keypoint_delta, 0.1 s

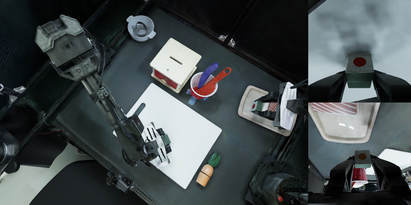R 370 609 130, -35 93 12, -32 0 -95, 36. L 34 670 14, 35 92 16, -41 -1 91, 35. Camera 703, -2 97 24, 100 2 0

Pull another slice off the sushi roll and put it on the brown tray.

R519511500491501467512500537 L501502501513500468485500532
